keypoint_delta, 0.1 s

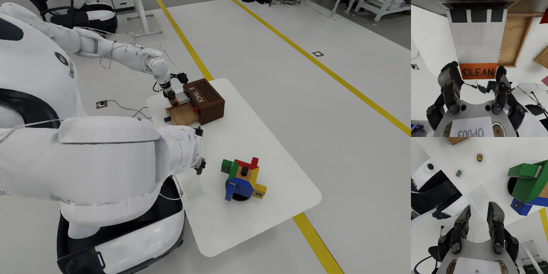R -46 678 390, 7 95 30, 98 0 -21, 38. L -189 758 869, 17 98 8, 47 -1 -88, 78. Camera 865, 0 78 62, 100 0 0

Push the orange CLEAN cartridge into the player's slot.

R500500500504500499496500501 L505501502493500512507500487
